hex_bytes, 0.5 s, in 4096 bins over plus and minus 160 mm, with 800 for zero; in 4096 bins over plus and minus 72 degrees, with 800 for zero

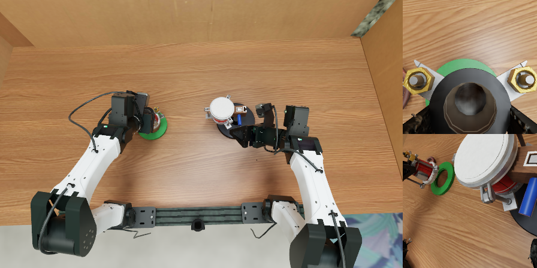R 126 738 259, -72 57 39, 69 64 34, 93. L -209 786 329, 15 82 55, 98 -5 -19, 57. Camera 907, -1 95 32, 100 1 0

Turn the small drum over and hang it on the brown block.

AA84CC6A38D19054D00658D4B9D62B5B078B510D43
